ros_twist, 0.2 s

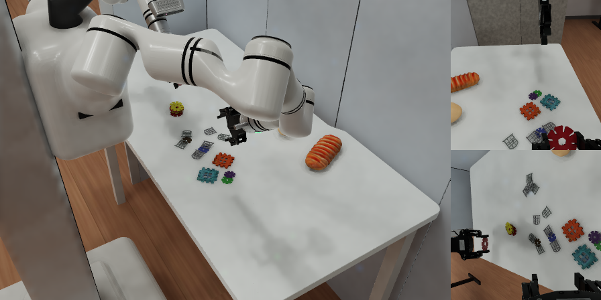R 282 -123 205, 0 76 -65, -2 -65 -76, 54. L 301 149 181, 0 -76 -65, -100 0 0, 39. Camera -185 -890 909, 39 65 -65, 86 -52 0

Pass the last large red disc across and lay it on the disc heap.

right_twist: {linear: {x: 0.004, y: -0.129, z: -0.093}, angular: {x: -0.93, y: 0.01, z: 0.02}}
right_gripper: {position: 0.054}
left_twist: {linear: {x: 0.029, y: 0.148, z: -0.140}, angular: {x: 0.96, y: 0.02, z: 0.04}}
left_gripper: {position: 0.028}
